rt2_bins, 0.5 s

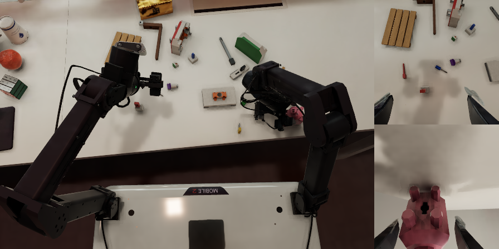R 289 -309 49, -13 -72 -69, 98 -18 1, 61. L 342 191 217, 59 -9 -80, -14 -99 0, 88. Camera -36 55 902, 33 0 -95, -3 -100 -1

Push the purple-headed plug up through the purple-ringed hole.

0 131 145 145 128 128 128 76 128 128 128 128 128 128 0
